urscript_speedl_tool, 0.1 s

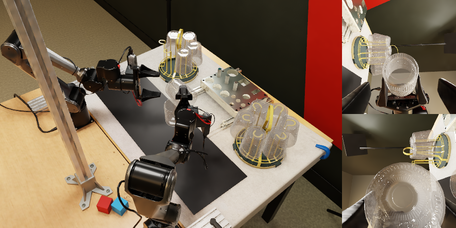R 42 735 758, -1 1 100, 0 100 -1, 76. L -49 731 817, 99 0 -11, 0 -100 1, 89. Camera 969, 0 74 68, 100 0 0

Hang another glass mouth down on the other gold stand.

speedl(in_tool([0.000, 0.000, 0.000, 0.00, 0.00, 0.00]), a=5) # right
rq_move(168) # right
speedl(in_tool([0.000, 0.000, 0.000, 0.00, 0.00, 0.00]), a=5) # left
rq_move(26) # left
